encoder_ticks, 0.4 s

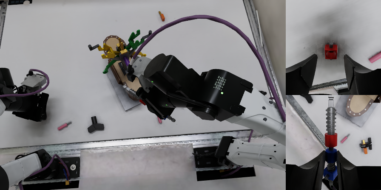R joints 58 70 75 -59 -1 8, 143 -60 226, 29 51 -81, 79 -61 -10, 21. L joints 18 76 39 -42 9 37, 200 361 28, 23 -10 -97, -35 -94 1, 54. Camera -30 -28 804, 33 -1 -94, -7 -100 -1
2706,2846,2900,1378,2033,2140,21,2249,2918,2496,1568,2154,2470,54

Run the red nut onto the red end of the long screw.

2706,2846,2900,1378,2033,2140,0,2239,2935,2482,1608,2156,2464,54
